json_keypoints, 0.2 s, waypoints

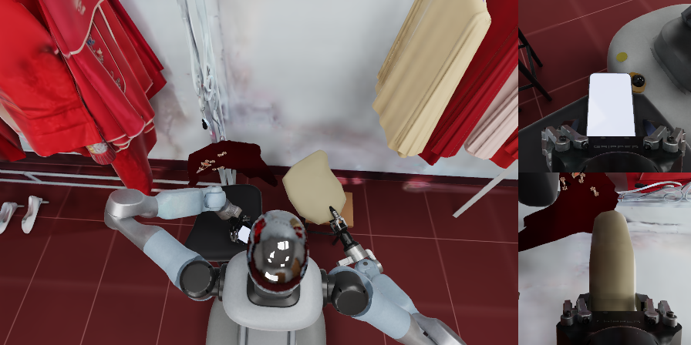R 386 -242 597, 87 48 8, -7 -3 100, 60. L 287 107 468, -22 -46 -86, -90 44 -1, 90. Camera -156 29 1817, 50 3 -86, 6 -100 0
{"right": {"points": [281.1, -300.3, 587.6, 388.5, -240.7, 557.4, 382.7, -243.5, 637.1]}, "left": {"points": [313.5, 161.8, 571.2, 238.0, 131.4, 467.3, 336.4, 83.0, 467.9]}}

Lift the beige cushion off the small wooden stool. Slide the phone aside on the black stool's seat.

{"right": {"points": [281.1, -300.3, 587.7, 387.0, -241.4, 577.9, 384.2, -242.8, 616.7]}, "left": {"points": [314.6, 166.6, 580.2, 238.9, 136.3, 476.3, 337.9, 87.7, 476.9]}}
